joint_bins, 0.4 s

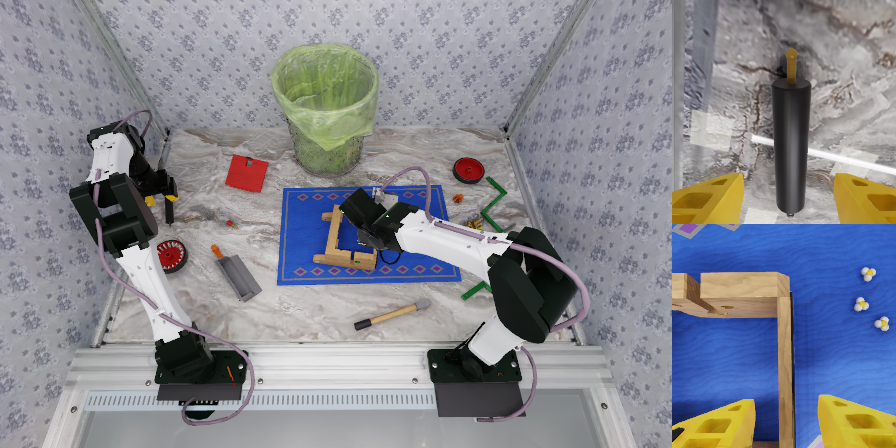R joints 44 95 62 -38 24 50, 299 -104 96, 50 -8 -86, -17 -99 0, 32. L joints 23 140 125 -75 1 8, 436 492 52, 0 0 -100, 27 -96 0, 44. Camera -112 -2 853, 50 0 -87, 0 -100 -1

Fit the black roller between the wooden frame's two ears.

127 131 126 132 127 126 86 127 126 121 134 128 128 119
